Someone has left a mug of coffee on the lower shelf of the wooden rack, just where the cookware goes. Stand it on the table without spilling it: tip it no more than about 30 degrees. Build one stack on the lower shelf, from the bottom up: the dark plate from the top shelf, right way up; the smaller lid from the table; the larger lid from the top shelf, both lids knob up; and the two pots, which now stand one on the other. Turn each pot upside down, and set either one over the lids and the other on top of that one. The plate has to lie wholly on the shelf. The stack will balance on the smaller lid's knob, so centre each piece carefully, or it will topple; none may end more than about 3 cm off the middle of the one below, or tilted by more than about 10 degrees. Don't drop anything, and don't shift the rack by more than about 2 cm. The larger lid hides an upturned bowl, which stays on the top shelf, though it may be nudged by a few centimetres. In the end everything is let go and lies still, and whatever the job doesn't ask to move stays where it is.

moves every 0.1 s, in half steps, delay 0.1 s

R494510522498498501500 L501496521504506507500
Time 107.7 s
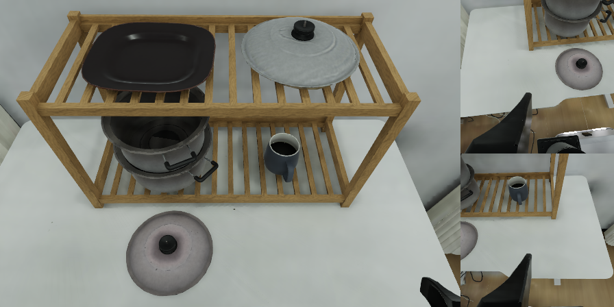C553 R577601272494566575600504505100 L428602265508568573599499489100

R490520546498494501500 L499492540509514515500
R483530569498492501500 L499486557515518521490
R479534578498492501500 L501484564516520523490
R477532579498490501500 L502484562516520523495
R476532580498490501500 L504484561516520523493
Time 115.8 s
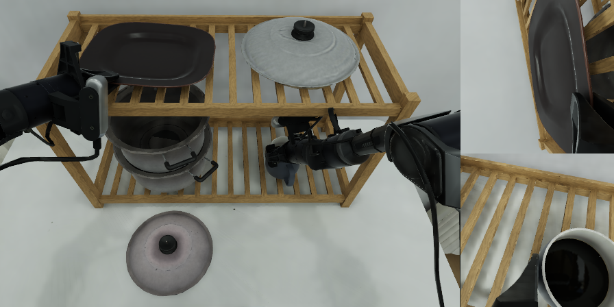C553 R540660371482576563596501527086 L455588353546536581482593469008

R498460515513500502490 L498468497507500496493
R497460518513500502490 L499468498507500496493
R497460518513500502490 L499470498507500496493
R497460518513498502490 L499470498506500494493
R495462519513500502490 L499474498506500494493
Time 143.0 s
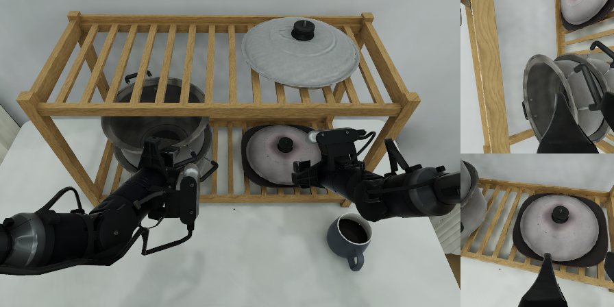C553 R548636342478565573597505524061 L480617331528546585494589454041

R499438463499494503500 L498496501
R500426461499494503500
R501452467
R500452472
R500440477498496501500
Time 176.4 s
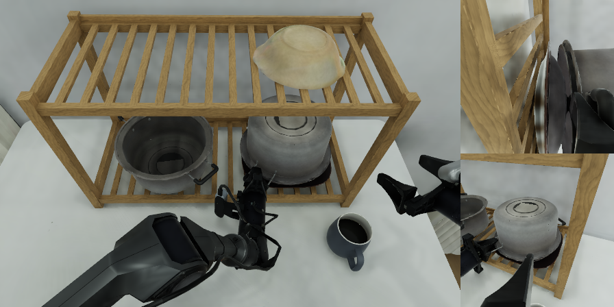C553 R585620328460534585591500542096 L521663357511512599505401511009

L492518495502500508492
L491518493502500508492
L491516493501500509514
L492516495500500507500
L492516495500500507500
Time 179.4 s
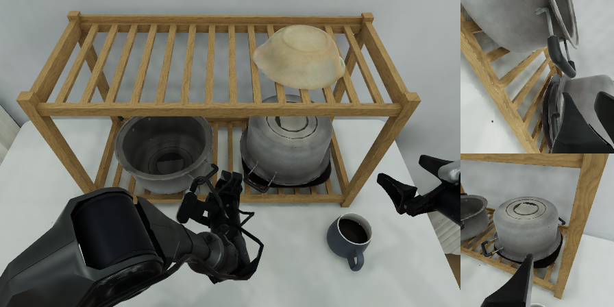C553 R585620328460534585591500542096 L499647342494535593538414535029

L441456491477494535500
L461474493479510550500
L483494494479524566500
L498506497478540588500
L502508499476550603500
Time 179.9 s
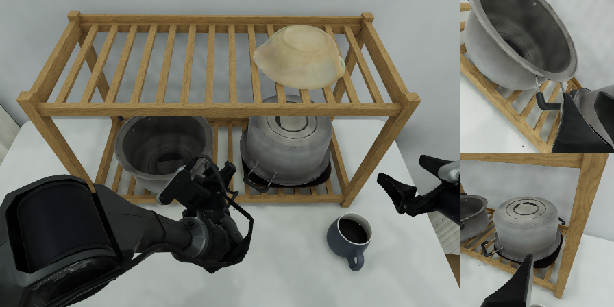C553 R585620328460534585591500542096 L490639341483541590563434542029

L503506498473554611506
L503506498474556616506
L503506498474556616505
L502506499476556615500
L502506499476556615500
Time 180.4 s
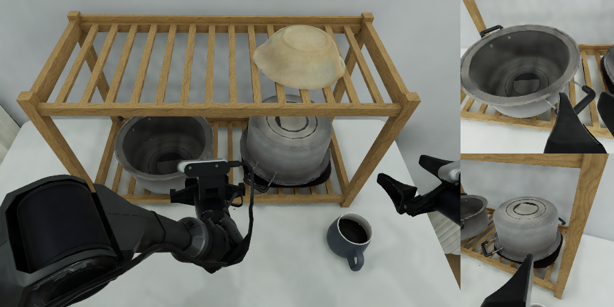C553 R585620328460534585591500542096 L491640340483542589598516511036

L502504499476556615500
L504502500477558617500
L505502501477558617500
L505500501480550596505
L504500502483540577505
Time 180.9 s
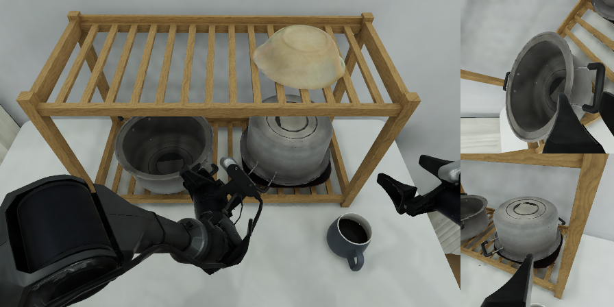C553 R585620328460534585591500542096 L490640340483543589557577473036

L504500502491524543500
L504498502494512517500
L504498502497506502500
L504498502
L505500501
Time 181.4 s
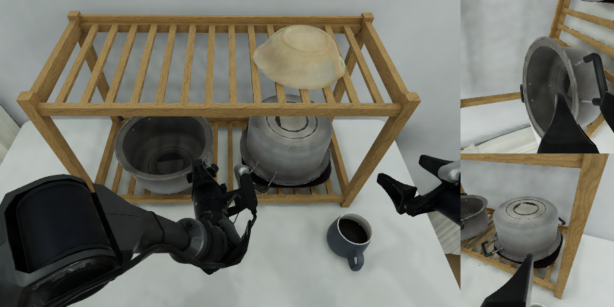C553 R585620328460534585591500542096 L490640340483543589523589461041

L505500501
L505502501
L504502500
hold
hold
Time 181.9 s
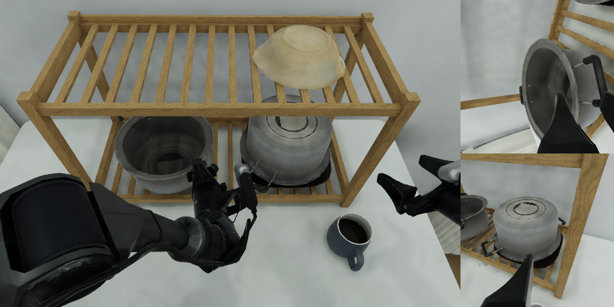C553 R585620328460534585591500542096 L491640340484544588523589460041

hold
hold
L505520509505492501500
L509540515512486504500
L508554528517482506500
L504558535520482507500
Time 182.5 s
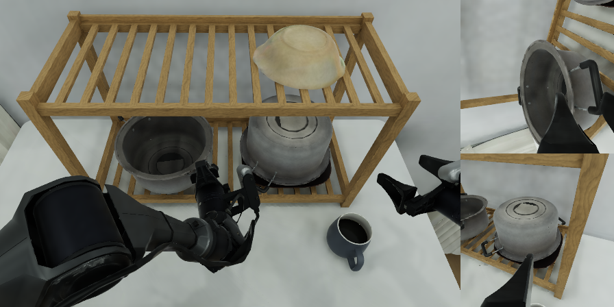C553 R585620328460534585591500542096 L492644342481542589524590463041

L496540540516486504500
L490520546514490503500
L487508548511496503500
L485504549509496504500
L484504547509498504500
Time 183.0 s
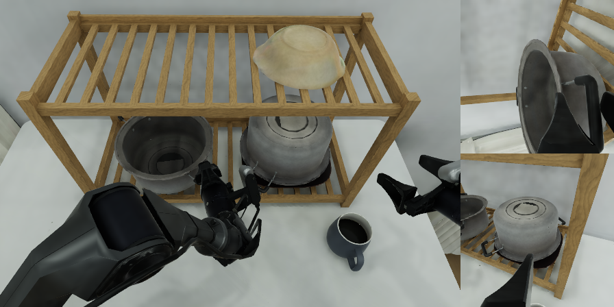C553 R585620328460534585591500542096 L491652350475534591524593472041

L487506545509498504500
L492504530507500503500
L496502516
L501502506501500502460
L502502503501498502460
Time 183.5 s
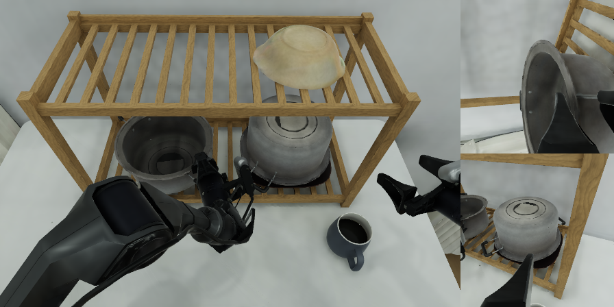C553 R585620328460534585591500542096 L489652356474531592523594475033

L501502502501498502475
L506524494493502497481
L507528491491502496482
L507528491491502496483
L507526491491502496483
L505526492493502497490
L505524492493502497490
L500504496493502497490
L496486500493504497490
L489470504493504497490
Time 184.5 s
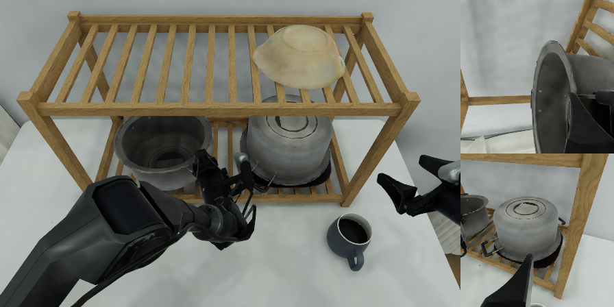C553 R585620328460534585591500542096 L488648358473525593521596480018

L485454507495504499490
L482440509498506501490
L478426511505508504490
L475416513509510507490
L474408515511510507490
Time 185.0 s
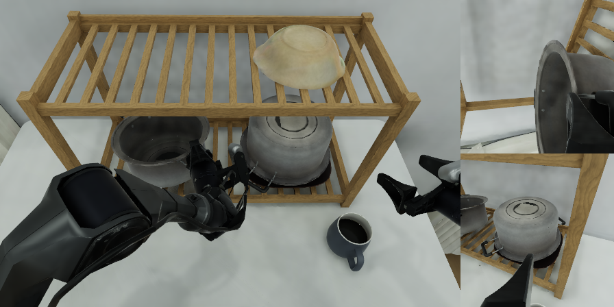C553 R585620328460534585591500542096 L486643359477532592521594473016

L479408515515510505485
L480406514516512507486
L488414514519508508486
L492422514520504507490
L496434512519502505490
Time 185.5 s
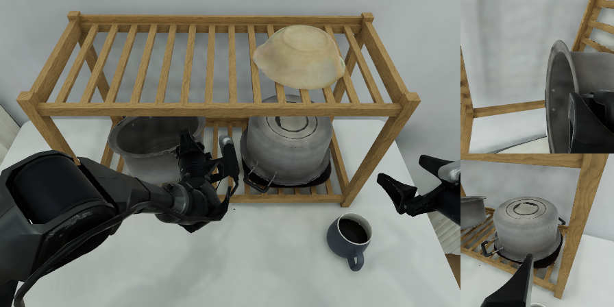C553 R585620328460534585591500542096 L482637359483534593519593469013

L497438511519500505490
L496438512518500503490
L496438512518500503490
L495446510518498503490
L495462508513498502490
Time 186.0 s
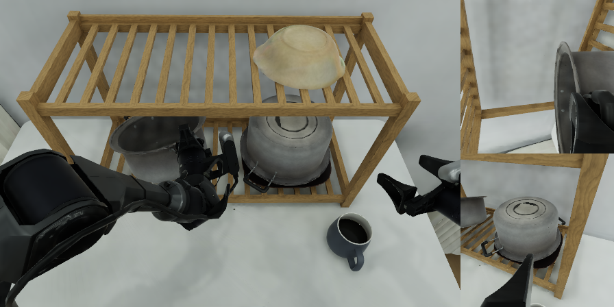C553 R585620328460534585591500542096 L483633360485530594517595472010

L495480503508498502492
L493480504507498503492
L493480504507498503492
L493482504507498503492
L486474485506502499492
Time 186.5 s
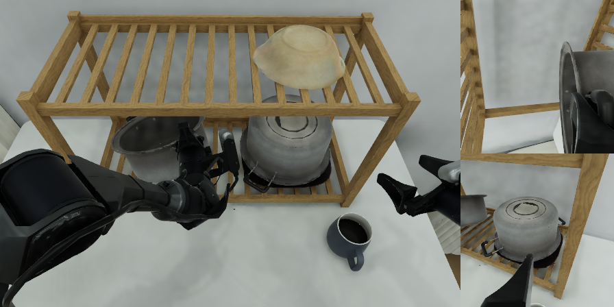C553 R585620328460534585591500542096 L483632360485529594517595473009

L479466466503506493492
L474456453502512487492
L474450448500516484492
L473448446495520480492
L468446447490522476492
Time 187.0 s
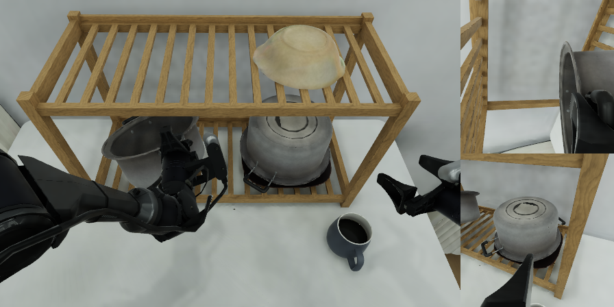C553 R585620328460534585591500542096 L478625351493531595524593472009

L459450450485522472492
L454452455480522467492
L454458458475520466492
L458462460471520466492
L459464462469516467492
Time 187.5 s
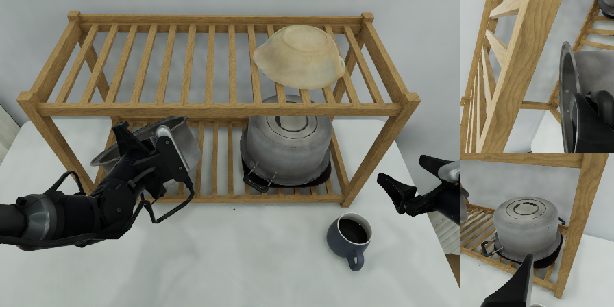C553 R585620328460534585591500542096 L468614341515542590538581456009

L460464461466514467492
L459464459463506469492
L457464456458500469492
L462464460459490471492
L468460463460484468492
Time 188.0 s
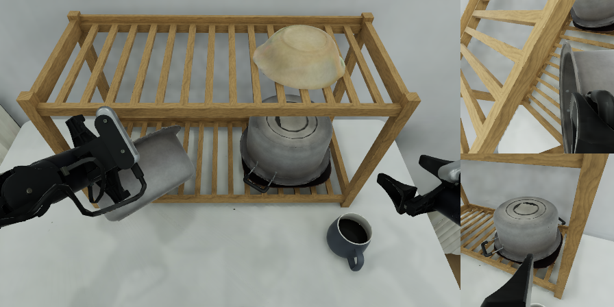C553 R585620328460534585591500542096 L459607331530558576550558436009

L476464468463476469492
L481470472464472468492
L487478478466466467492
L491484482469464467492
L496490486472462465492
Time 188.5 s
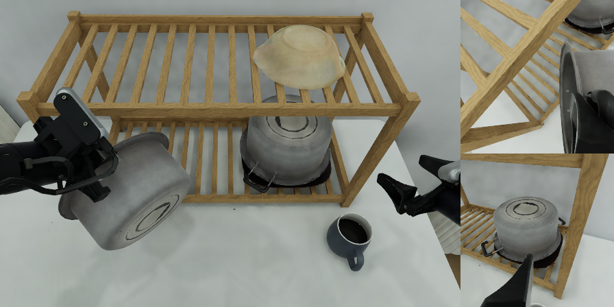C553 R585620328460534585591500542096 L454603324530569566569532435009

L499496491474462464492
L506500494476462463492
L511502496477462462492
L512506497481460460492
L513510499481460460492
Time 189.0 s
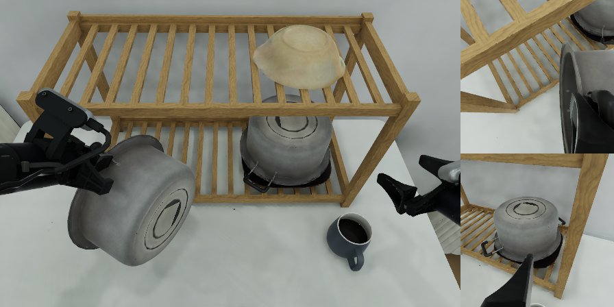C553 R585620328460534585591500542096 L453603322528573562587508451009

L512514500483458459492
L512516504486458457492
L511518507488458456492
L512518509489458455492
L512520512491458454492
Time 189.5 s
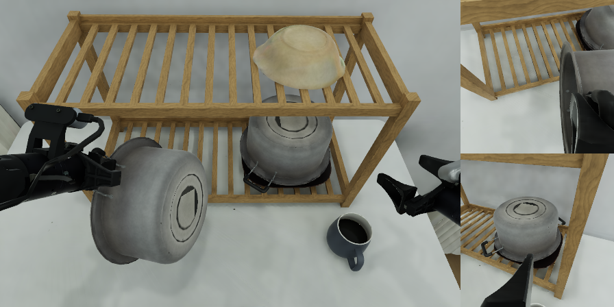C553 R585620328460534585591500542096 L454607321528572564595485474009

L511522514493456453492
L510524520497458453492
L507524524499458452492
L503526528502458452492
L500528535503458451492
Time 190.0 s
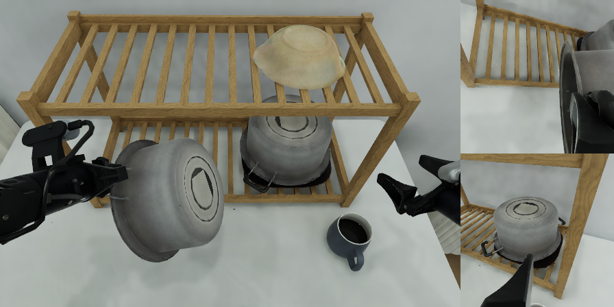C553 R585620328460534585591500542096 L455613323529566570592462498009

L497530541507456449492
L494528545509458448492
L490524550511460449492
L486522555514460450492
L486518562516462449492
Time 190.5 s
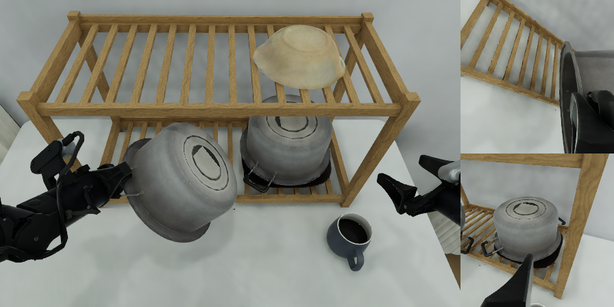C553 R585620328460534585591500542096 L455622328528556578577439516009

L484512568519462449492
L487508571519464447492
L490504573519466447492
L497498581521470445492
L501492588523472444492
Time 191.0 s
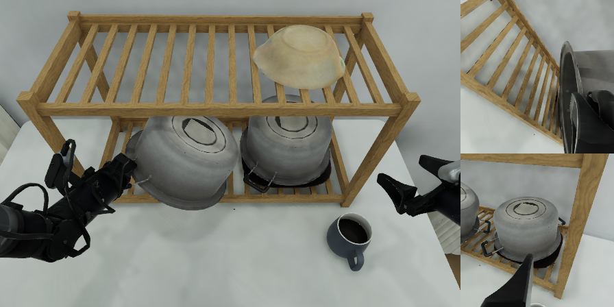C553 R585620328460534585591500542096 L454629338525542587553419524009

L506486596523478442492
L510484599522484443492
L506480576517490455492
L502478569515498463492
L501480567511504468492
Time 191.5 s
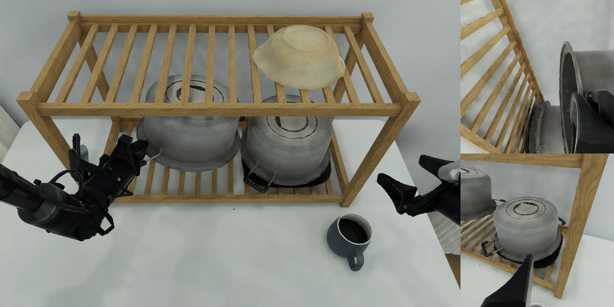C553 R585620328460534585591500542096 L457632354527527592525405521009

L501480567510506471492
L499478561510506473492
L495478547510502478492
L490480538508502481492
L487480536508500481492
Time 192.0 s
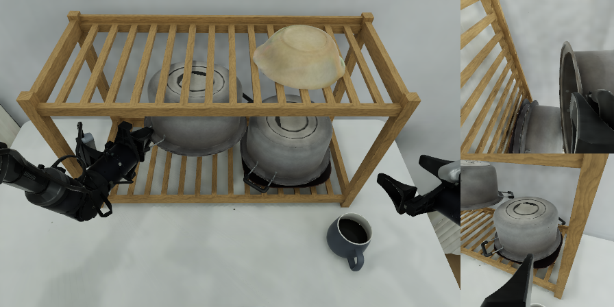C553 R585620328460534585591500542096 L459632363536521591514403517009

L486478534509500483492
L484478535507500484492
L483476534507500484492
L483476534507500484492
L484480531507500484492
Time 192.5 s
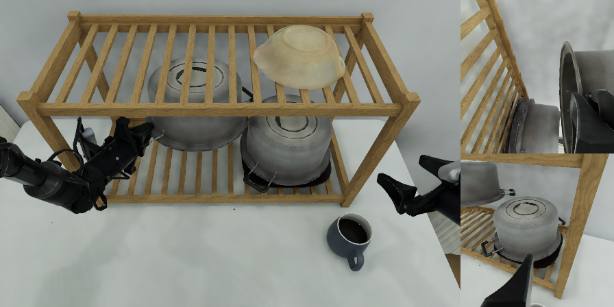C553 R585620328460534585591500542096 L458632366541519589511402516009

L485482525506498487492
L486480520505496490492
L490478518505494490492
L490476518505494490492
L488476519507492489492
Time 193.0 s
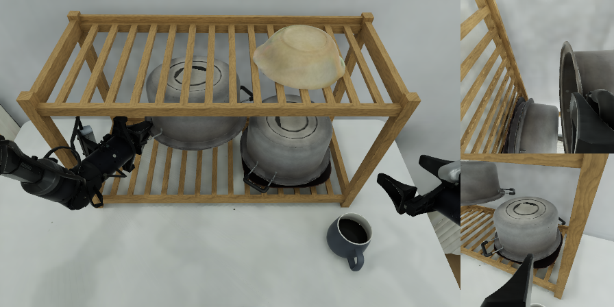C553 R585620328460534585591500542096 L457632368544519588509402516009

L488478519505492490492
L488480514507494491492
L490486511505494492492
L494490506504496495492
L497496502
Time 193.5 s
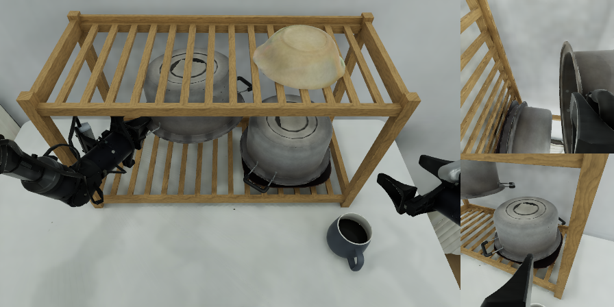C553 R585620328460534585591500542096 L456630370542515589506401514009

hold
hold
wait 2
L524504502500506500492
L545506506502512499492
L571506506506518499492
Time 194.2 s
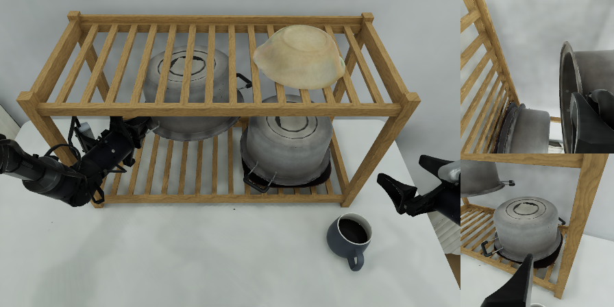C553 R585620328460534585591500542096 L456630370541514590504401513009

L586504504506520499492
L594500502506522499492
L594496502506522499492
L592494501504518500492
L591494499503516501492
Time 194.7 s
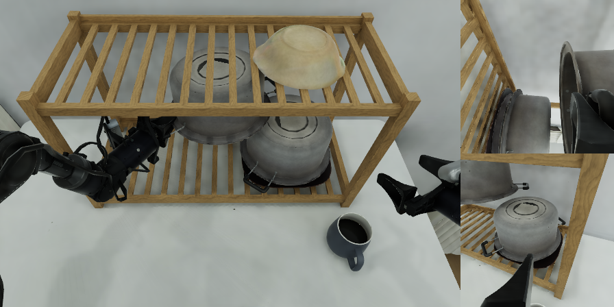C553 R585620328460534585591500542096 L473631372552509585504400509009

L590496498499514503492
L586500500498512504492
L584502501499510505492
L583502502499508505492
L583502499499506505492
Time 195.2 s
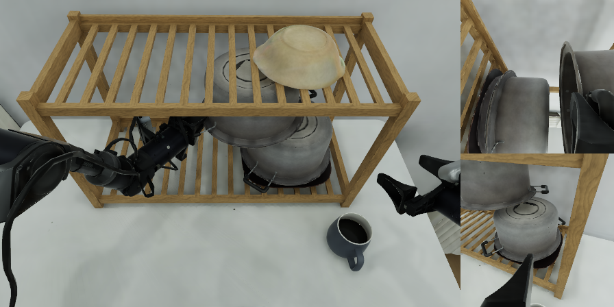C553 R585620328460534585591500542096 L491629372560508579505400506009

L580500497500506504492
L556500497
L548498499
L544498499
L544498499500500504492
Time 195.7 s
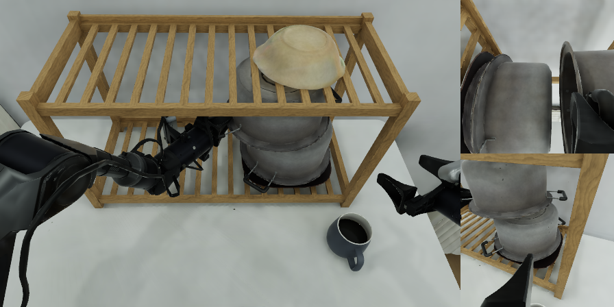C553 R585620328460534585591500542096 L504630372563508577506400505009

L540498497
L536498497
L529496499
L525496499
L523496500
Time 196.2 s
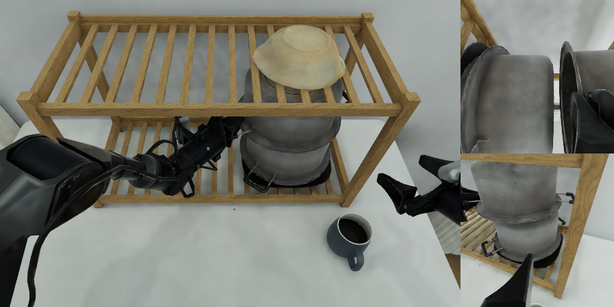C553 R585620328460534585591500542096 L510630371563509577507400505009

L523494500500502504492
L524496497
L520496498
L515496498
L511496498
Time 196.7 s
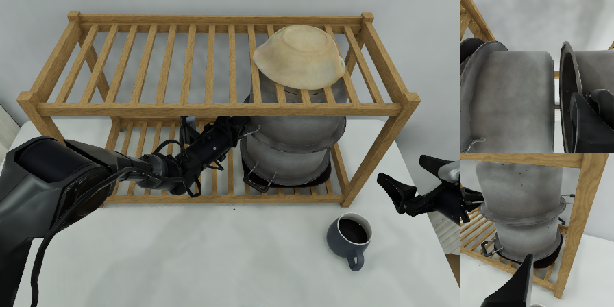C553 R585620328460534585591500542096 L514630371563509577509400505009

L507494500
L507494500
L507494500
L506494499
L503494498
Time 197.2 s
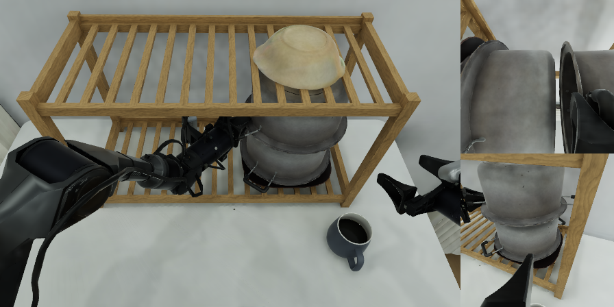C553 R585620328460534585591500542096 L514630371563510577509401505009

L502494499
L500494500
L500492500
L500492500
L500494500
L500496500
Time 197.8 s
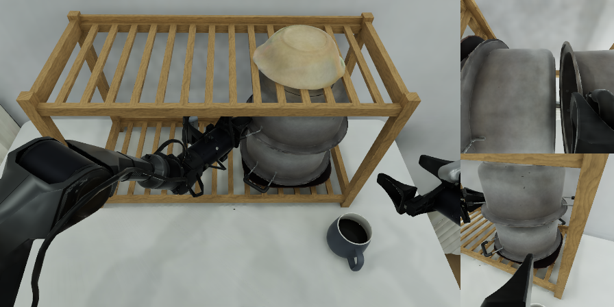C553 R585620328460534585591500542096 L515630371564510577510401505009

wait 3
L499502503
L499506503
L499508505504500500492
L498512508
L495520508
L495526508
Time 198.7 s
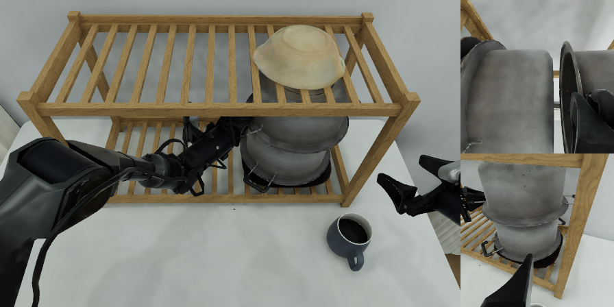C553 R585620328460534585591500542096 L515630372564509577510401504009

L494528506
L493528504
L495528503
L495528503
L495528503
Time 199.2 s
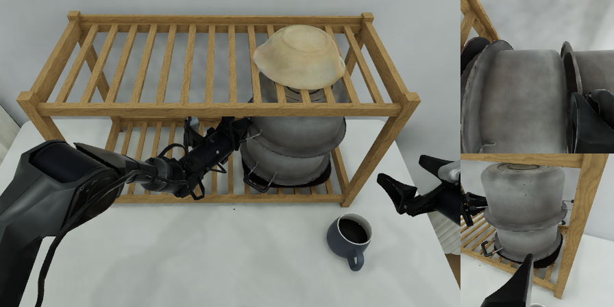C553 R585620328460534585591500542096 L515634372564509577510401504009

L493526504
L493526504
L493528504
L495526503503500501492
L495524503500500504492
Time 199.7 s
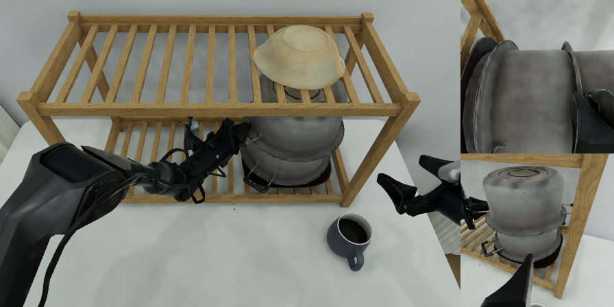C553 R585620328460534585591500542096 L515638372564508577509400503009

L496522500500500507492
L496520500498500508492
L496520500497500511492
L496522500496500512492
L497520499495500510492
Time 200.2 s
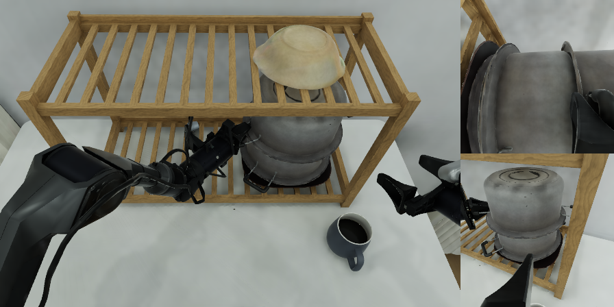C553 R585620328460534585591500542096 L515638372563509577512401501009

L497520499494500506492
L496520498494502506492
L498520497494502506492
L498522497493500504514
L496520498495500503500
